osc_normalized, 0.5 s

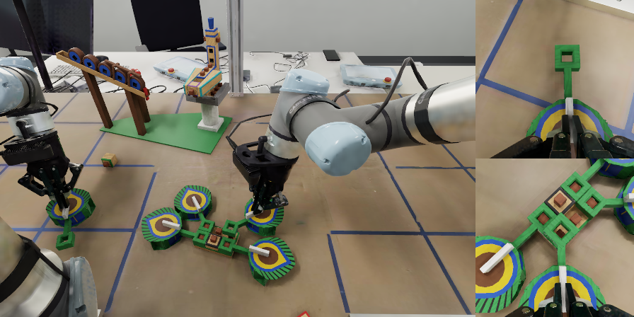R 322 -67 84, -10 23 -97, 88 48 2, 6. L 332 393 86, -38 -14 -91, -35 94 0, 6. Camera -67 -31 587, 74 2 -67, 2 -100 -1

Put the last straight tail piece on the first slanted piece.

[0.000, -0.005, -0.018, 0.000, 0.000, 0.000, 1.00, 0.000, 0.000, 0.000, 0.000, 0.000, 0.000, 1.00]
